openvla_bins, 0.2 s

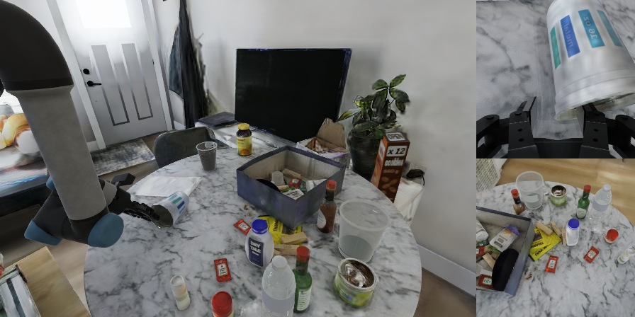R -291 197 778, 57 53 63, 79 -15 -59, 40. Camera 551, -5 -89 -46

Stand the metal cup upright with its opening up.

128 128 128 128 128 128 0
